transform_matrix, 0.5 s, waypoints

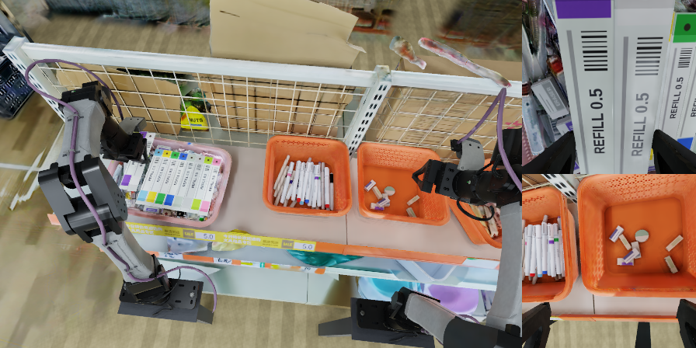R 269 -322 285, 49 19 -85, -4 -97 -24, 82. L 321 424 157, 4 -14 -99, -6 -99 13, 51. Camera -85 47 909, 47 3 -88, 10 -99 2
right matrix: 0.870 -0.044 0.490 0.269 -0.157 -0.969 0.191 -0.322 0.467 -0.244 -0.850 0.285; gripper: 0.082
left matrix: 0.998 -0.055 0.040 0.321 -0.049 -0.990 -0.135 0.424 0.047 0.133 -0.990 0.157; gripper: 0.051

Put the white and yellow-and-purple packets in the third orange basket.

right matrix: 0.782 -0.016 0.623 0.283 -0.468 -0.675 0.570 -0.238 0.412 -0.737 -0.535 0.269
left matrix: 0.985 0.067 0.161 0.325 0.162 -0.685 -0.710 0.240 0.063 0.725 -0.685 0.182; gripper: 0.045
